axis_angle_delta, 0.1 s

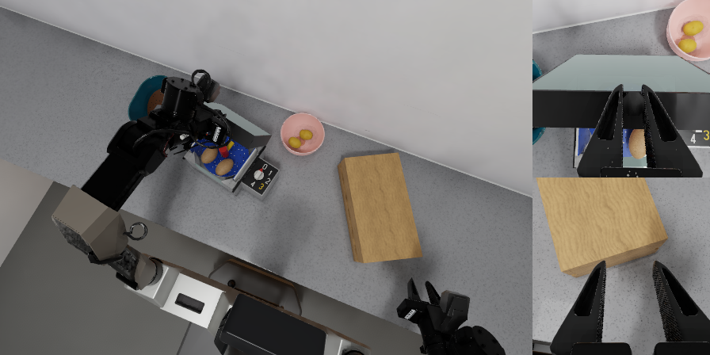R 259 -342 215, 75 14 -64, 18 -98 0, 39. L 445 260 305, 70 -14 -70, -19 -98 0, 16. Camera 204 38 907, 22 9 -97, 38 -92 0

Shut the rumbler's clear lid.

right position: 0.0 0.0 0.0; rotation: 0.34 0.91 -0.23 0.1; gripper: 4.1
left position: -3.8 0.7 -1.5; rotation: 0.22 0.98 0.01 3.9; gripper: 0.0
